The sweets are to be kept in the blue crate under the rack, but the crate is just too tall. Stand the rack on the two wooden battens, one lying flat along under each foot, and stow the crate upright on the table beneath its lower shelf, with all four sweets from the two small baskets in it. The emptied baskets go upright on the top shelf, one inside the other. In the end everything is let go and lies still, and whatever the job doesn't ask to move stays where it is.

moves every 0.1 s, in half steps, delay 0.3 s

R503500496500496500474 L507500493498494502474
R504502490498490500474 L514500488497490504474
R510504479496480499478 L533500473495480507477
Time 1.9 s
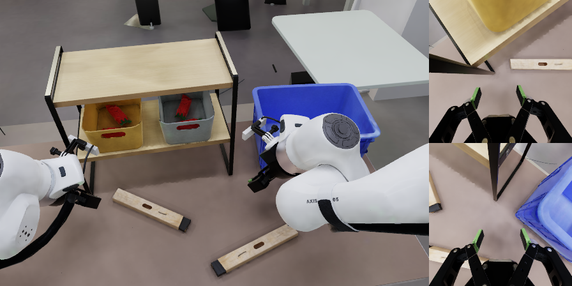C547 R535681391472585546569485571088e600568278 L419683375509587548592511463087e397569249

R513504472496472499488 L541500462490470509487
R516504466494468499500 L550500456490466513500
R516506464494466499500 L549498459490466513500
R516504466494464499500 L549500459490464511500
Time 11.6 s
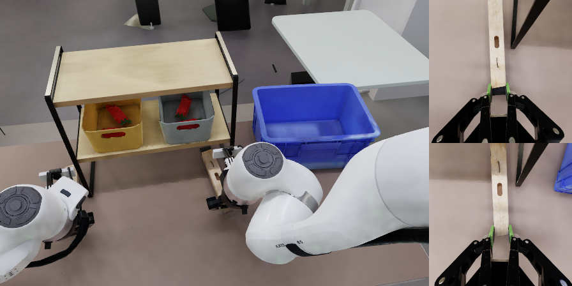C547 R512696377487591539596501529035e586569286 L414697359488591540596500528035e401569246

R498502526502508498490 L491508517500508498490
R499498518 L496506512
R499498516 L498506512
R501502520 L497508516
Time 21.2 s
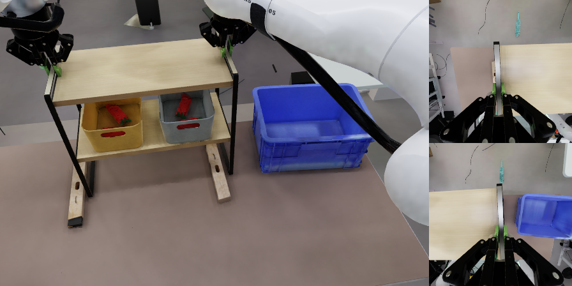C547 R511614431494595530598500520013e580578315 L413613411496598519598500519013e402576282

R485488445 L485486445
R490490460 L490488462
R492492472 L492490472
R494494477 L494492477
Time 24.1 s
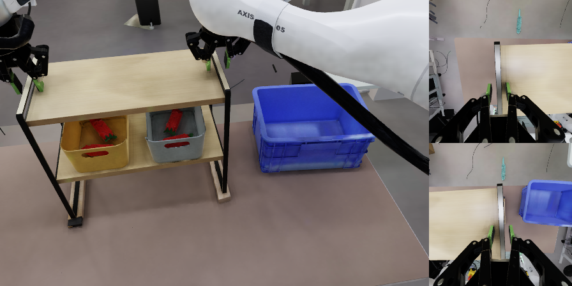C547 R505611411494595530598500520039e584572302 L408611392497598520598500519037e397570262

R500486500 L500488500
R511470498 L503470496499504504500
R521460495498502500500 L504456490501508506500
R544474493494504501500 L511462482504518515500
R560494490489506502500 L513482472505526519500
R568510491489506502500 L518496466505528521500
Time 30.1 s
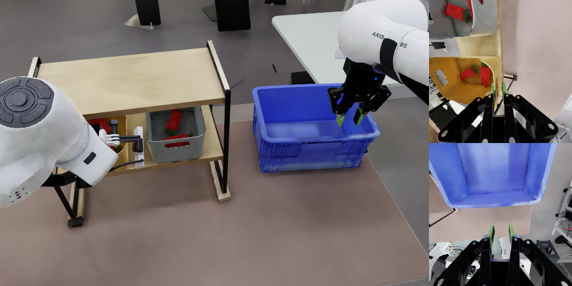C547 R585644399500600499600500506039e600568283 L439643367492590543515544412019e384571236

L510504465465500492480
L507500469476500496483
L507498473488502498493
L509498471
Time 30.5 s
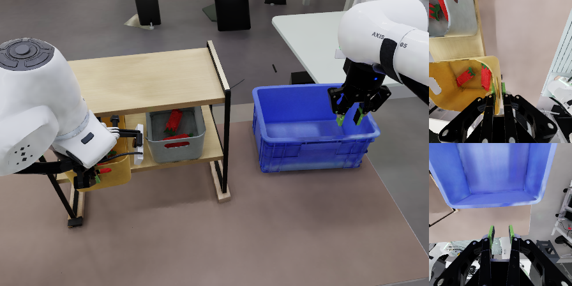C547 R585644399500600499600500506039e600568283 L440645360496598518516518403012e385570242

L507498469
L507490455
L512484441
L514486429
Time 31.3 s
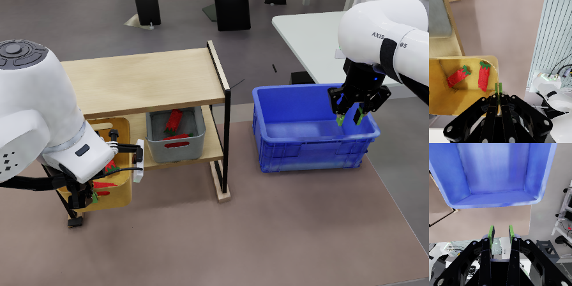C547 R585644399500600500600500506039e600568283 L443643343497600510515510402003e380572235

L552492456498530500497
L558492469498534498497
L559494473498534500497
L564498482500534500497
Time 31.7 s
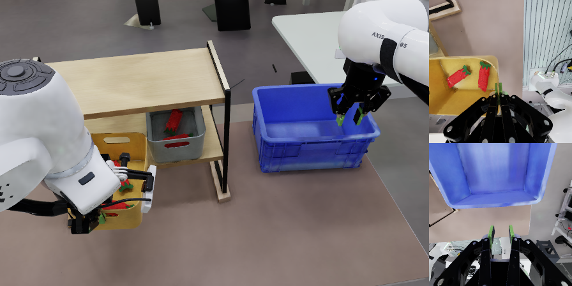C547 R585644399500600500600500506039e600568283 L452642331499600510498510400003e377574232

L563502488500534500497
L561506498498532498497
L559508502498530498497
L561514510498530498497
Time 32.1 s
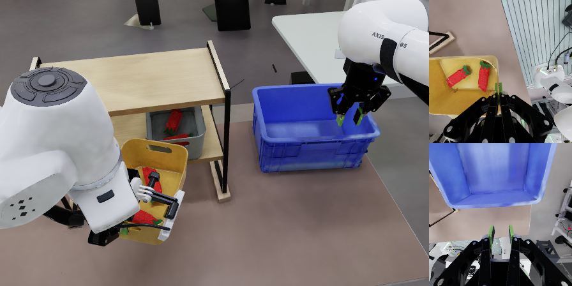C547 R585644399500600500600500506039e600568283 L463641327501600510476509403003e378573235

L561518514500530500497
L559522524500526500497
L561524526500526498497
L561524526498526498497
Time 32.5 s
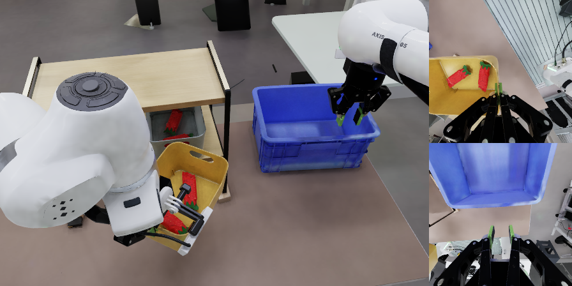C547 R585644399500600500600500506039e600568283 L476644328503600509454509412003e384571242

L559524526498526498497
L558522528498526500497
L561524526498526500497
L561524526498526500497
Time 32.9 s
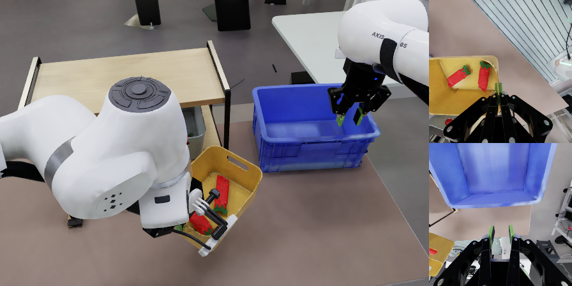C547 R585644399500600500600500506039e600568283 L489651335505600508436509424003e395569252

L560524528500526498497
L556524528498524498497
L556526528498524498497
L556528529498524498497
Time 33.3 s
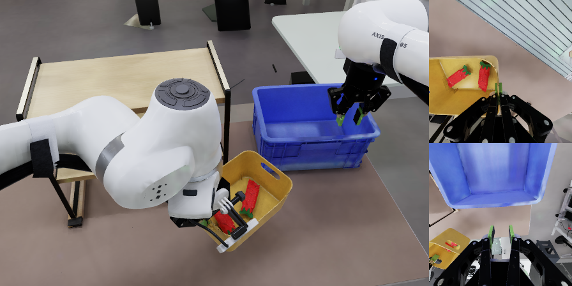C547 R585644399500600500600500506039e600568283 L500656340506600507424509436003e405570259

L558528530500524498497
L556528529500522500497
L556526531498522500497
L554528531498522500497
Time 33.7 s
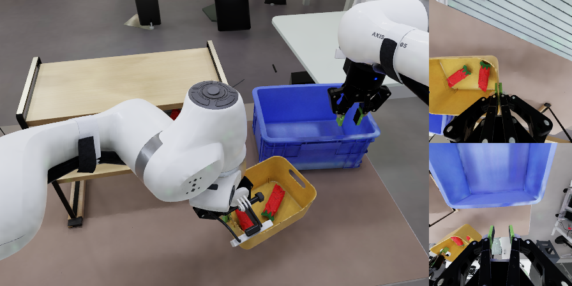C547 R585644399500600500600500506039e600568283 L511662346507600505414509450003e416573266

L551528533498522498497
L552528531498522498497
L554530531498520498497
L551532533498520500497
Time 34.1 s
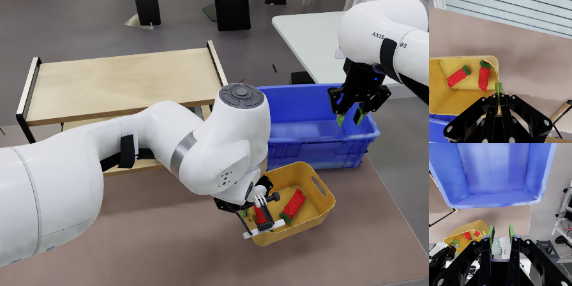C547 R585644399500600500600500506039e600568283 L522669354508600504407509465003e427579274

L551530533498520500497
L551528533498520500497
L546526530498518500497
L532516517498512500497
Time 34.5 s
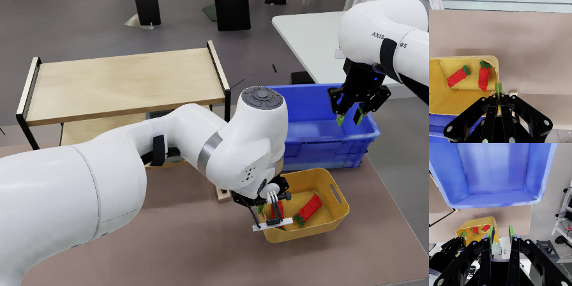C547 R585644399500600500600500506039e600568283 L532677361508600503402509480003e437587281

L522514512498508498497
L519514509498508498497
L521520510498508498497
L519518507500506500497
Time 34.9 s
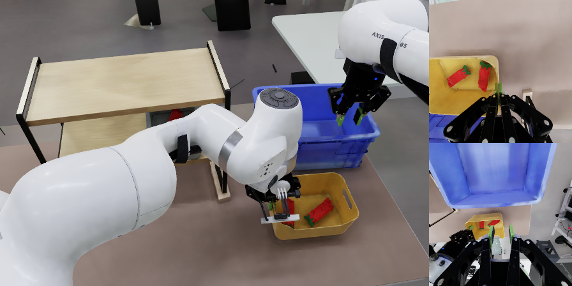C547 R585644399500600500600500506039e600568283 L540683366508600502401508490003e444595288

L512504502
L506504501
L502508498
L502512498
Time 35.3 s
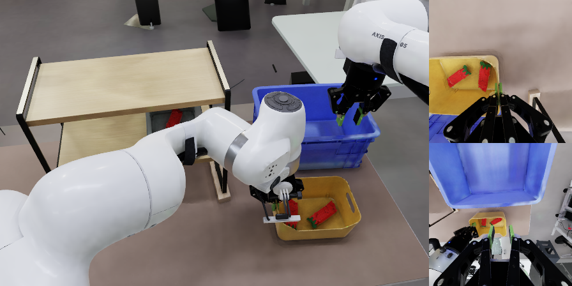C547 R585644399500600500600500506039e600568283 L543687368508600502400508495003e446600290

L502512498
L502506498
L503506496498502498521
L503506496498502498521
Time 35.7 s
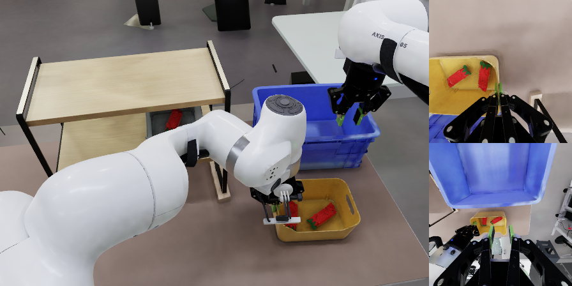C547 R585644399500600500600500506039e600568283 L543689369508600501400508495003e447601291

L503504496498500498519
L502500498500500498510
L503498496
L503498496
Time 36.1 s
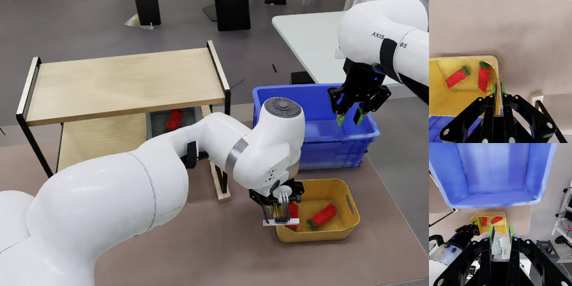C547 R585644399500600500600500506039e600568283 L543691369508600501400509495018e447601291

L501498496
L501498496
hold
hold
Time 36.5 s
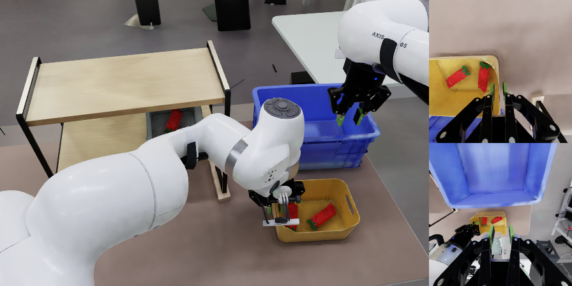C547 R585644399500600500600500506039e600568283 L543691369509600501401509495024e447601291

hold
hold
R499506494500506500500 L500490500
R496512489500512500500 L498480500
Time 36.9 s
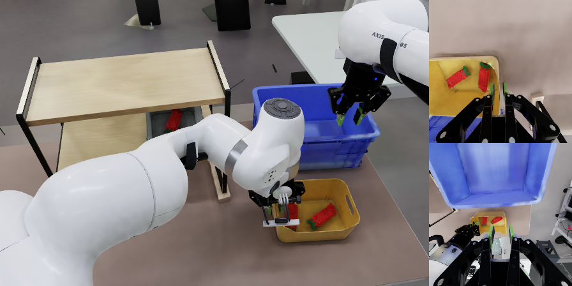C547 R585644399500600500600500506039e600568283 L543691368509600501401509495024e447600291

R492524476502522500500 L494458499
R487534467502530500500 L492442499
R486542459500536500500 L485434495503488496512
R486542459500538500500 L477438494507480493512
R488540462500536500500 L465446490512474490509
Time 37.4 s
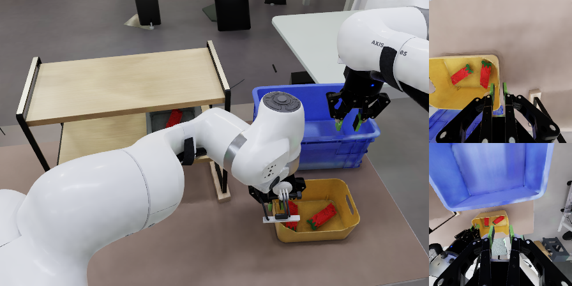C547 R584647396500600500600500493039e601568280 L543685368510600502401510495024e445598290

R486540459502536500500 L459448489514468490500
R486540459502538500500 L457450489514466490500
R486542461502538500500 L457450491514466490500
R486542461500538500500 L456452495514466490500
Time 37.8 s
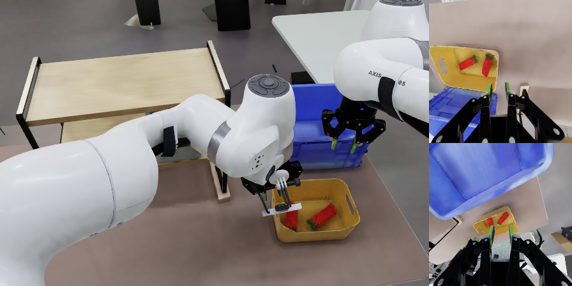C547 R581656387500600499594499466039e601569272 L538671367515598509403517480036e437588284

R486540461500538500500 L454454494514466490500
R486540459500536500500 L453454492514466490500
R486540459502536500500 L450454494514466490500
R486540461502536500500 L448456495511466492500
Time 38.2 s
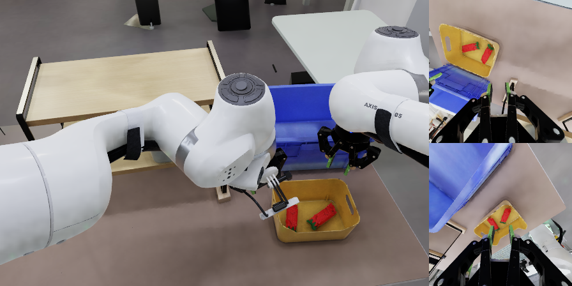C547 R579665379501600499580499440039e601570265 L529660366519596523413527458036e426578274

R488536464502534500500 L448458497511464492500
R490526474500524502500 L446460497511464492500
R492516485500516502500 L446460497511464492500
R496506497500508500500 L444460497510464491500
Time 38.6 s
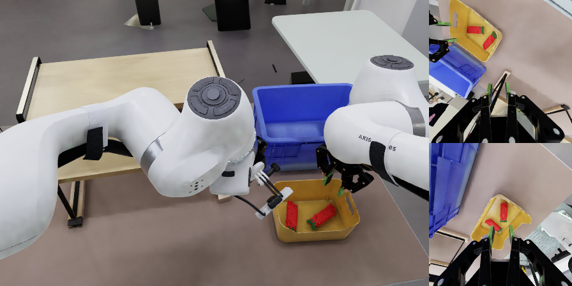C547 R576673370501600500561499421039e599572258 L519650365518592536429537441036e415573266

L443458499510464491500
L445460501511464492500
L447464501511464492500
L453472504511464494500
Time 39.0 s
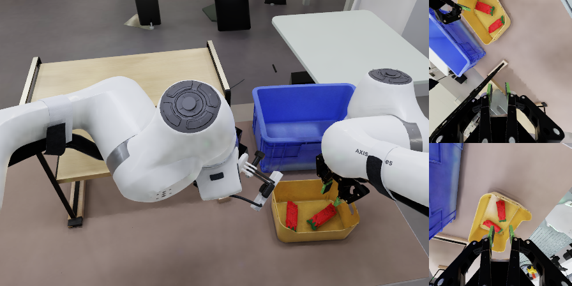C547 R575676367500600500553499415039e599572255 L507641364513588546450546427036e406570260

L454472509511466492500
L457476513511464492500
L457480515511464492500
L463484518511464492500
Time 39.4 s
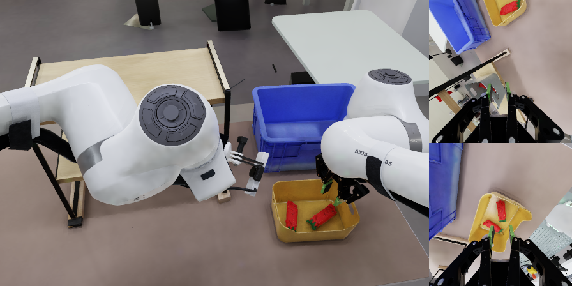C547 R575676367500600500553500415039e599572255 L497634365506583556473555421036e400569255

L468486521513466492500
L479492515509480497500
L488500514505486497500
L487504520505484495500
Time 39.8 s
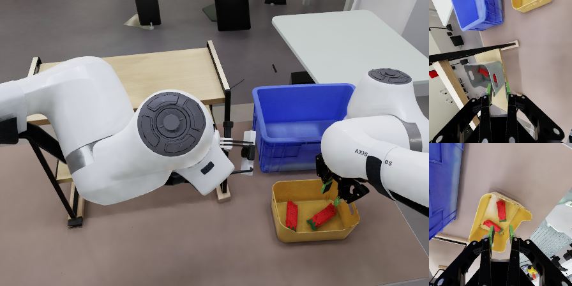C547 R575676368500600500553500415039e599572255 L488630368496578563498563422036e398569253

L482504523507484497500
L494502513504490499500
L499502508
L498504512
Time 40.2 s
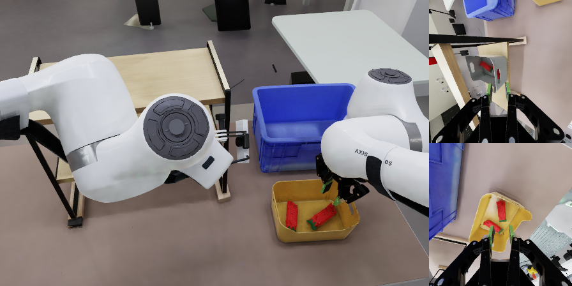C547 R575676368501600500553500415039e599572255 L485630371491575565510566425036e399569253

L496510513
L500510514
L498510514
L498506510
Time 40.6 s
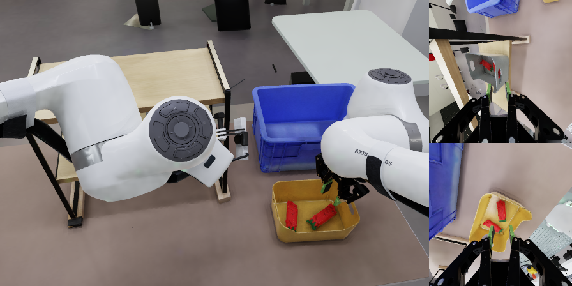C547 R575676368500600500553500415039e599572255 L484631373489575566512567426036e400569254

L499502506
hold
hold
hold
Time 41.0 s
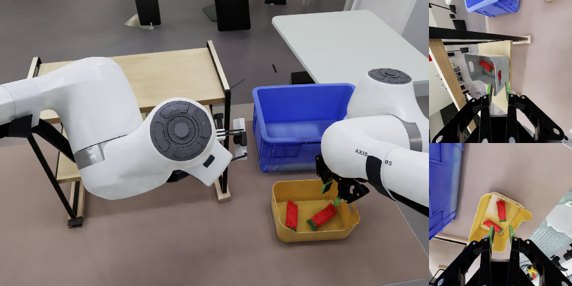C547 R575676368500600500553500415039e599572255 L484633375489575566512567426036e401569255

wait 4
R500510500500498500500
R500520500
R500544500500494500500
R500560500502492500500
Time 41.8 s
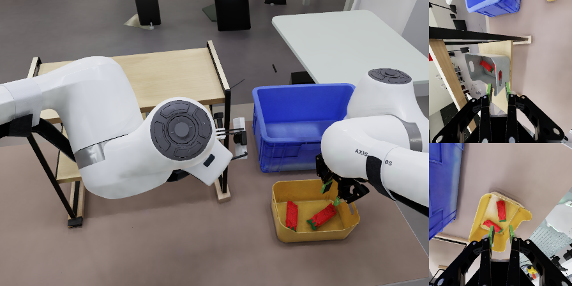C547 R575676367501600500553499415039e599572256 L484633375489574566512567427036e401569255

R500566500
R500558502
R498540502
R498532502
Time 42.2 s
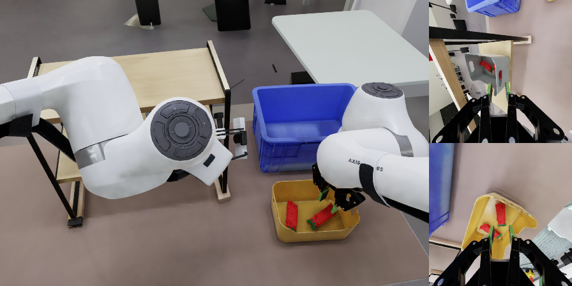C547 R575687367501600500556499417039e598571260 L484633375489574566512567427036e401569255

R498528500
R498528500
R498522502
R498516502
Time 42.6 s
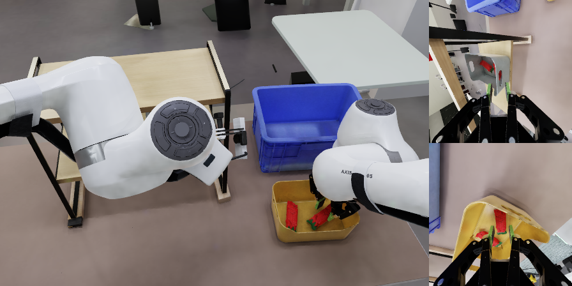C547 R575694367501600500556499417039e598570265 L484633375489574566512567427036e401569255

R500514500
R500516500
R498516500
R498514502500498502462
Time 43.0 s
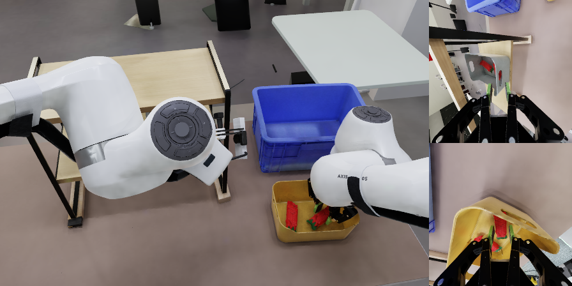C547 R575698367501600500556499417039e597569268 L484633375489574566512567427036e401569255

R498510502500498502462
R500504502500500502465
R500500500502500500475
R500502500502500500480
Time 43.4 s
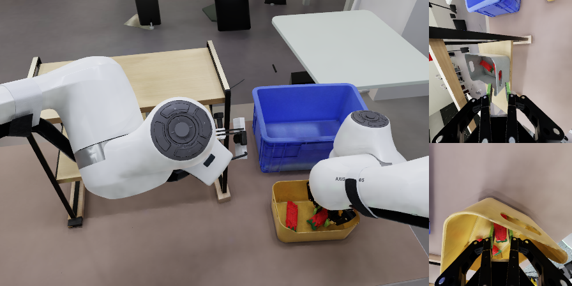C547 R575701367501600499557499418030e597569270 L484633375489574566512567426036e401569255

R500502500500500500480
R500502498500500500480
hold
R500492498
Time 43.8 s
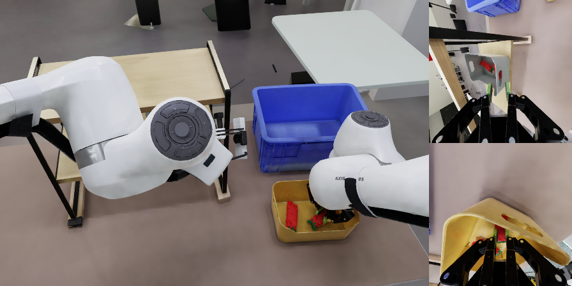C547 R575701367500600500557499418020e597569270 L484633375489574566512567427036e401569255

R500482498
R500456500
R500436500
R501428504
R503434509
R503440521500502500490
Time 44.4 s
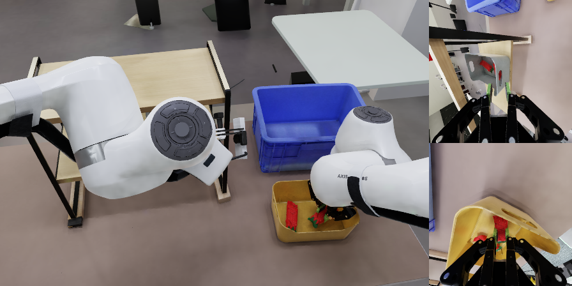C547 R575696367500600500557500418020e597570267 L484633375489574566512567427036e401569255

R501440529500504500490
R502444539
R501450545498504500490
R501454553498506500490
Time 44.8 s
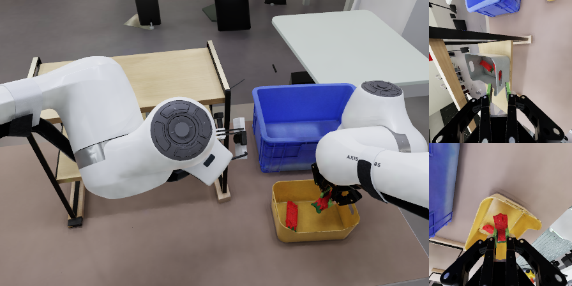C547 R575682370500600500556500417020e598571261 L484633375489574566512567427036e401569255

R501452553498506498490
R501452553498506498490
R501456553498506500490
R503462557500506500490
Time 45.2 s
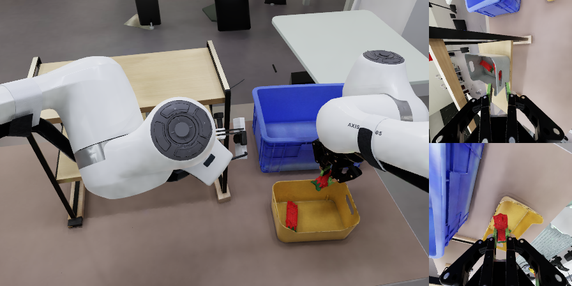C547 R574672380499600500553501415020e597570267 L484633375489574566512567427036e401569255

R502464559502506498490
R500470561502506498490
R502476563502508500490
R503482567502508500490
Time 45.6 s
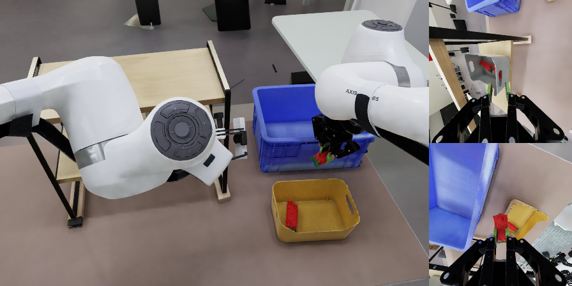C547 R574664391499600501549501413020e596569275 L484633375489574566512567427036e401569255

R503484567504506501490
R500494561
R501504555502498498490
R500518549502490498490
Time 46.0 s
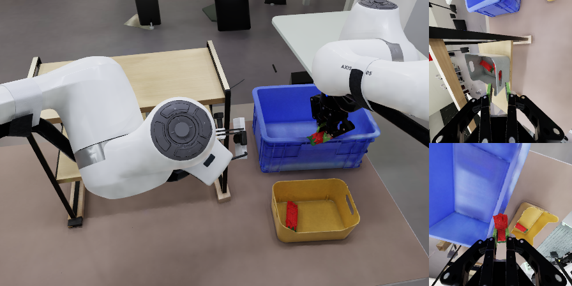C547 R574660405499600503545503411020e596568286 L484633375489574566512567427036e401569255

R499526542502484498490
R499540532498478498490
R499548528498472498490
R498556524496468499490
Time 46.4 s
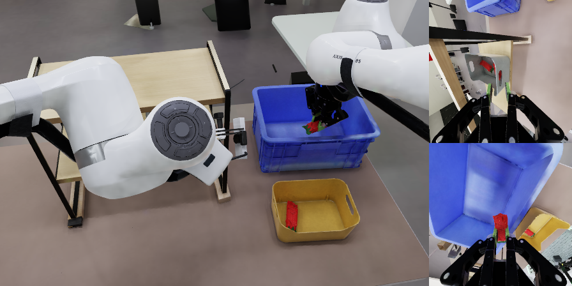C547 R573662415499600505549505413020e595570296 L484633375489574566512567427036e401569255

R499560518496466497490
R497562516496464497490
R495564517498464498490
R500560514498474498490
